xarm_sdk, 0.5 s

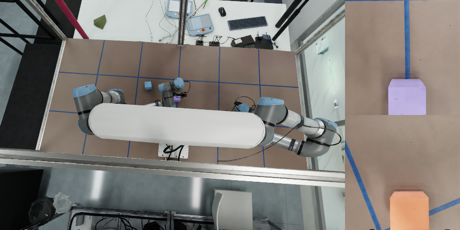R 226 -472 97, 0 0 -100, -39 -92 0, 87. L 391 -6 97, 0 0 -100, -2 -100 0, 88. Camera -155 11 1621, 24 1 -97, 6 -100 0
right.set_servo_cartesian([225.8, -472.1, 97.3, -179.9, -0.1, -23.2])
right.set_gripper_position(846)
left.set_servo_cartesian([391.3, -5.7, 97.3, -180.0, 0.0, -1.0])
left.set_gripper_position(848)

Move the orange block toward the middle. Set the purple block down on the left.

right.set_servo_cartesian([234.1, -477.2, 55.0, -179.9, -0.1, -23.3])
right.set_gripper_position(848)
